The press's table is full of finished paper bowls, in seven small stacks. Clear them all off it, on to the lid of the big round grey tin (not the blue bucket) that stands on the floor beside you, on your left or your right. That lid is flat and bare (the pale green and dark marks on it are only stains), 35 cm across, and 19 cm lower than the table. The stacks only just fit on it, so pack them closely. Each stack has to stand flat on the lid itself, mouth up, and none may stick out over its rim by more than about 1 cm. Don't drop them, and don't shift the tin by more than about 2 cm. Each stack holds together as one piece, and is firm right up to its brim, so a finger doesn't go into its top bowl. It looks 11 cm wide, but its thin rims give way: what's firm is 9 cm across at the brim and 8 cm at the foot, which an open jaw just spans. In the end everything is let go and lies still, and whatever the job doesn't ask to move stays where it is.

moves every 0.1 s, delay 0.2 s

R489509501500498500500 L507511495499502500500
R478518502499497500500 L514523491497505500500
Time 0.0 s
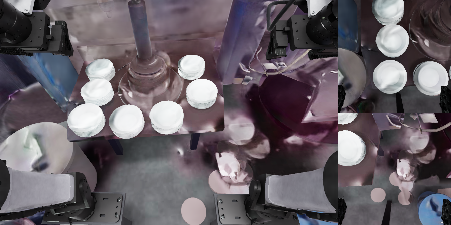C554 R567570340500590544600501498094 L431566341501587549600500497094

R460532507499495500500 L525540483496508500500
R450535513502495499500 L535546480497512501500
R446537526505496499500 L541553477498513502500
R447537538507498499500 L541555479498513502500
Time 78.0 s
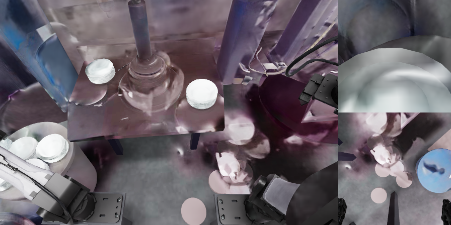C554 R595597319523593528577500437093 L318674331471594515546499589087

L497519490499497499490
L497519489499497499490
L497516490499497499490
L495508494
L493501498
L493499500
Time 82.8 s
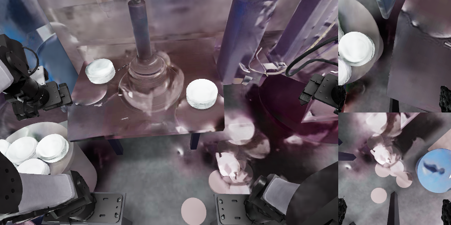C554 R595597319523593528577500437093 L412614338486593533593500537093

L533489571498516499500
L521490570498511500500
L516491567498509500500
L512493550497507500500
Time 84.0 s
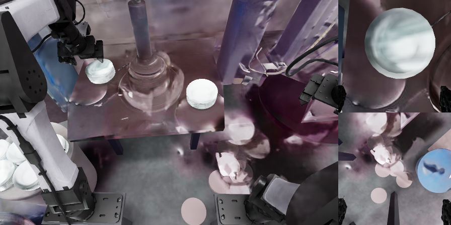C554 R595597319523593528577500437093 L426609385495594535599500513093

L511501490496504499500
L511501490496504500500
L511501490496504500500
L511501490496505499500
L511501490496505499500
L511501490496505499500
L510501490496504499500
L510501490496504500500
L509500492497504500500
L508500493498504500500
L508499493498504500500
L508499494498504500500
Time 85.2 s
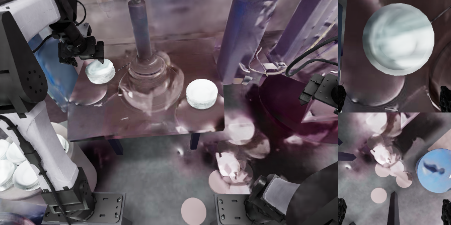C554 R595597319523593528577500437093 L426609384496594534599500513093

L508499494498504500500
L508499493498504500500
L508499493498504500500
L508499493498504500500
L508499494498504500500
L507500493498504500500
L506499494498503500500
L505499494
L504499495
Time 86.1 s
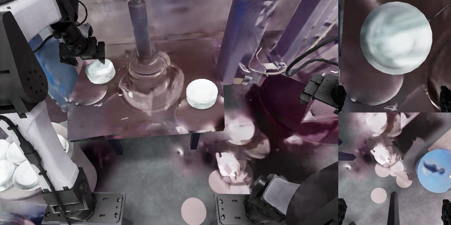C554 R595597319523593528577500437093 L427609384496594533599500511093

L504499495
L504499495
L504499496
L505499495
L504499496
L504499496
L505499496
L505499495
L501512497
L498526498499500500500
L499544501
L499557503
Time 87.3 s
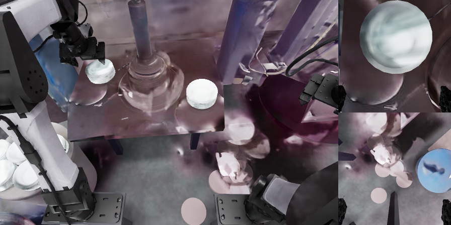C554 R595597319523593528577500437093 L427610384496594533599500511093

L498556513
L497552520
L496534528504500500500
L496521531504500500500
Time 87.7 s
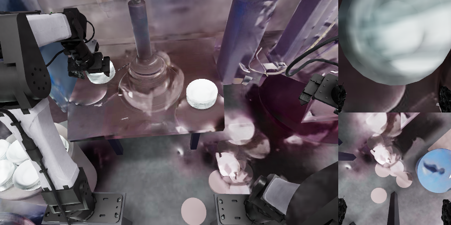C554 R595597319523593528577500437093 L428626384497596529599500511093

L496510533503500501500
L496500537505500501500
L496498533504500501500
L496501525
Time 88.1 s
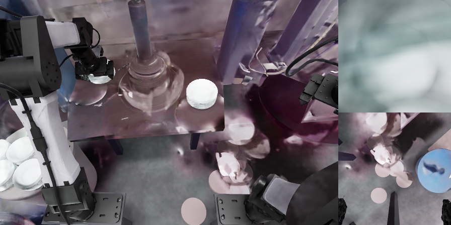C554 R595597319523593528577500437093 L427634392497595530599500511093

L498505513
L499506501497500500500
L500506494496500500493
L499505495497500500493
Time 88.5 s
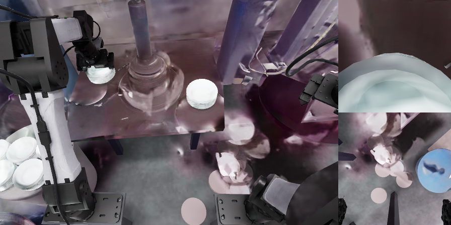C554 R595597319523593528577500437093 L426633402496594535599500511093

L499492496497500500486
L498479496498500500486
L498459495498500500486
L498446492498500500493
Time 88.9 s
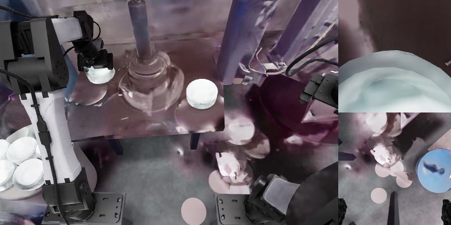C554 R595597319523593528577500437093 L426632401496594533599500511085

L500444473498501500493
L502448452498501500493
L505460429497501500490
L507466420
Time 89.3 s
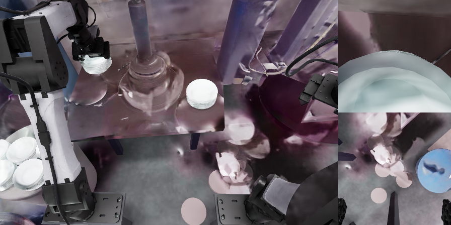C554 R595597319523593528577500437093 L426619399496594533599500511085

L507472424501502500490
L506478431
L505484447503502500490
L504487459503502500490
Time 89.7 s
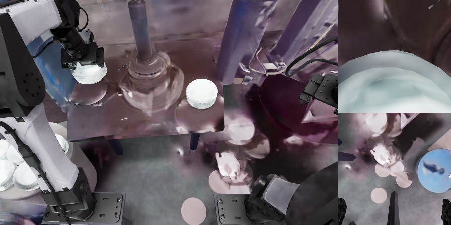C554 R595597319523593528577500437093 L428611376496596529599500511085

L502491477503502500490
L501494488502502500490
L501496494
L501497495
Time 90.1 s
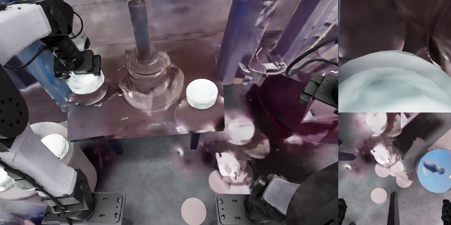C554 R595597319523593528577500437093 L429608365496595530599501510085

L501497495
L500497495
L500497495
L501497495
L501497495
L501497495
L500497495
L500497495
L500496495
L500495496
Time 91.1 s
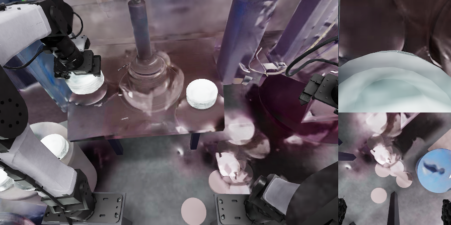C554 R595597319523593528577500437093 L429608364496595530600501510085

L500495496
L496498482503498500490
L491500468502495500490
L481504447503489500490
L471505437504484500490
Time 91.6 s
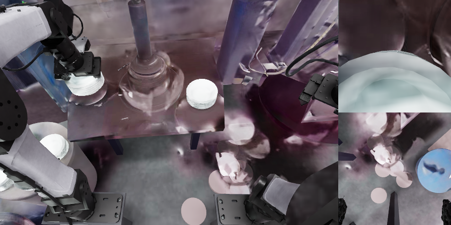C554 R595597319523593528577500437093 L429610360496596529599501510085

L461511431504480500490
L454515433504477500490
L443522445504477500490
L437528455503478500490
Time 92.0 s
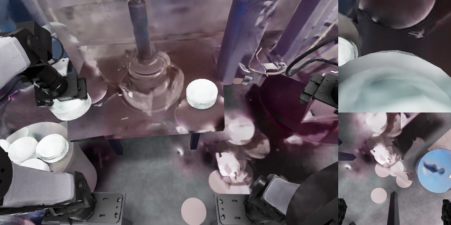C554 R595597319523593528577500437093 L420613339491595528596501526085

L429531479503482501490
L425532498504486501490
L422534520505489502490
L420530533506491503490
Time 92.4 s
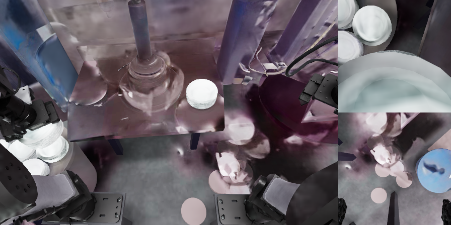C554 R595597319523593528577500437093 L399622322484596523584501554085

L415521548508492506490
L412518554509491508490
L420522559508493507490
L430527560506494505490
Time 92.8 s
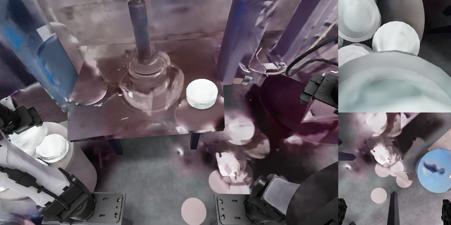C554 R595597319523593528577500437093 L372637331483597519576501565085

L455534563505499503490
L477539564504503503490
L495548548503504502490
L502555534503503501490
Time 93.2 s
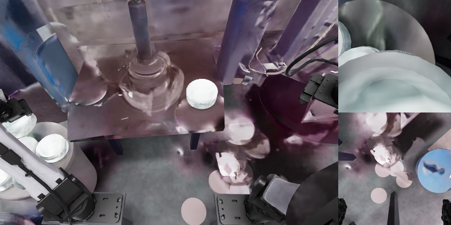C554 R595597319523593528577500437093 L355647346480596522575500566085

L498556517503500502490
L493554509503498502490
L493544507504498503490
L495536504503498502490
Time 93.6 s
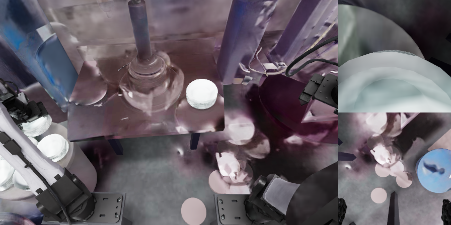C554 R595597319523593528577500437093 L357667356482596523579500561085

L496529503503498502490
L497527501502498501490
L498521500
L499515499
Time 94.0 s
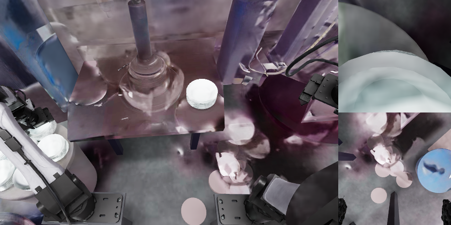C554 R595597319523593528577500437093 L356675358481595525579500561085

L499508500
L498505501
L499505500
L499505499
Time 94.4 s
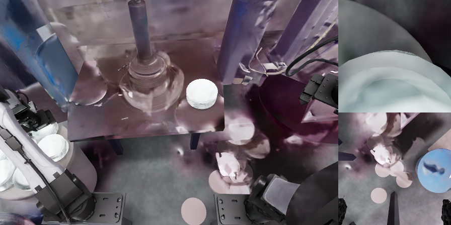C554 R595597319523593528577500437093 L356678358481595525579500561085

L499505499
L499505499
L499505499
L500506499
L501505498
L501505498
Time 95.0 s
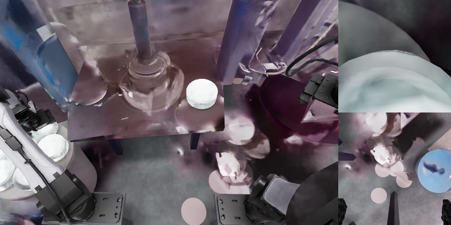C554 R595597319523593528577500437093 L355678358480595525579500562085

L501503498
L501503498
L501503498
L501503498
L501503498
L501503498
L501503498
L501503498
L501502498
hold
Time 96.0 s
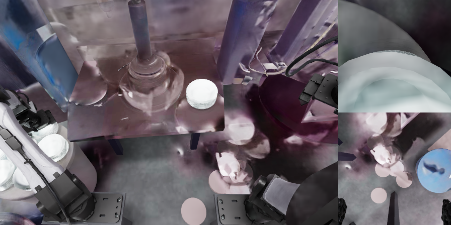C554 R595597319523593528577500437093 L355679358480595525578500562085

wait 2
L502504499
L503507498
L503507498500500500514
L503506498500500500510
L502489498500500500508
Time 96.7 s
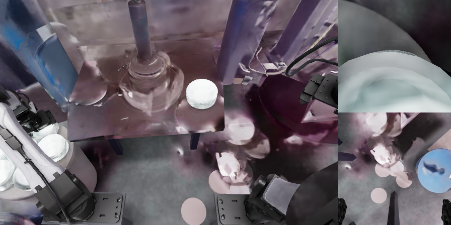C554 R595597319523593528577500437093 L355680358480595526578500563086

L502475498
L502452498
L501429498
L500411491500498500500
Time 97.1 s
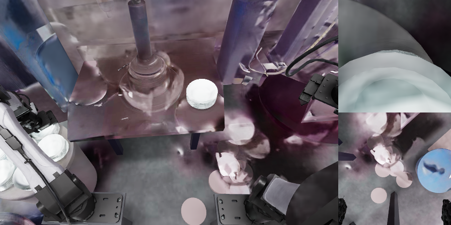C554 R595597319523593528577500437093 L356680358480595525578499563093

L501407482500497500500
L508425454499492499500
L515447428497488497500
L530463414496489495500
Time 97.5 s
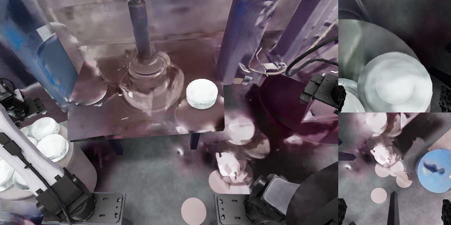C554 R595597319523593528577500437093 L354656357476593528577500564093

L537465418497491496500
L553460444499502499500
L566455465500512501500
L578458485500522501500
